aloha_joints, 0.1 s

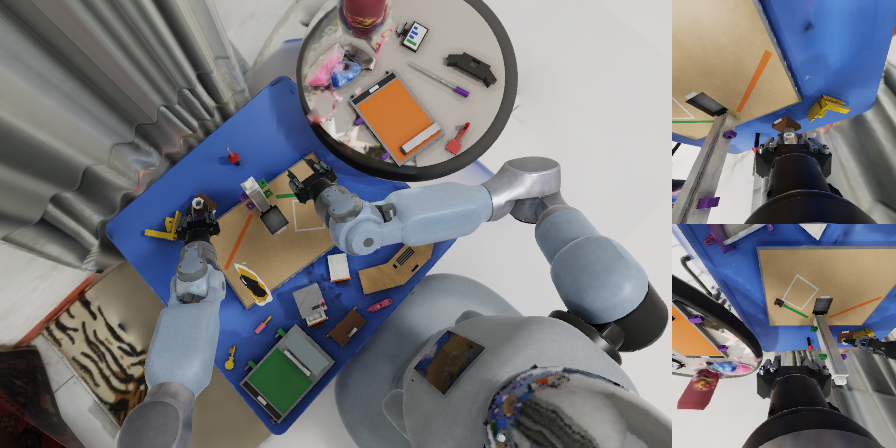R joints -32 64 -21 110 -96 25 -83, 532 -113 176, 69 -13 -71, 19 98 0, 39. L joints -20 -60 99 -71 83 1 9, 665 100 64, 62 -36 -70, 57 81 9, 26. Camera 267 52 1304, 10 -11 -99, -73 -69 0
[-0.358, -1.052, 1.719, -1.234, 1.445, 0.010, 0.160, 0.25, -0.563, 1.111, -0.375, 1.911, -1.669, 0.443, -1.442, 0.38]

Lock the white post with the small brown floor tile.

[-0.391, -0.995, 1.761, -1.385, 1.516, 0.044, 0.239, 0.00, -0.563, 1.111, -0.375, 1.911, -1.669, 0.443, -1.442, 0.38]
